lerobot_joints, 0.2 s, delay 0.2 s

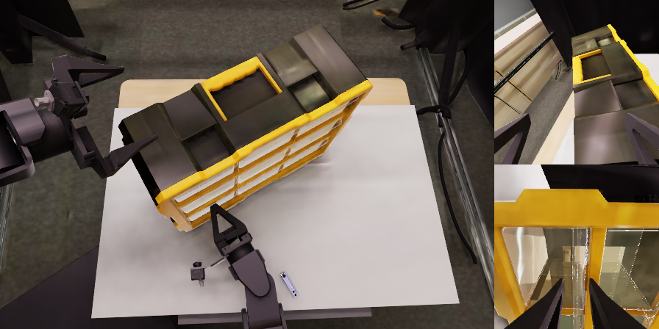R joints -68 21 108 -76 17 -29 -23, 459 92 97, 8 100 0, -1 0 100, 27. L joints 92 -55 -82 137 38 62 -81, 426 223 375, 94 1 -35, -11 -94 -31, 99. Camera 412 -41 776, 22 25 -94, 82 -58 4
{"right_j1.pos": -67.7, "right_j2.pos": 21.3, "right_j3.pos": 107.7, "right_j4.pos": -75.9, "right_j5.pos": 16.5, "right_j6.pos": -29.4, "right_j7.pos": -23.2, "right_grip.pos": 27, "left_j1.pos": 92.4, "left_j2.pos": -54.8, "left_j3.pos": -81.6, "left_j4.pos": 137.3, "left_j5.pos": 37.7, "left_j6.pos": 62.4, "left_j7.pos": -81.0, "left_grip.pos": 99}

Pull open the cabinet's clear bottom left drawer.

{"right_j1.pos": -67.8, "right_j2.pos": 21.4, "right_j3.pos": 107.5, "right_j4.pos": -76.0, "right_j5.pos": 16.5, "right_j6.pos": -29.4, "right_j7.pos": -23.2, "right_grip.pos": 0, "left_j1.pos": 92.4, "left_j2.pos": -54.8, "left_j3.pos": -81.6, "left_j4.pos": 137.3, "left_j5.pos": 37.7, "left_j6.pos": 62.4, "left_j7.pos": -81.0, "left_grip.pos": 99}
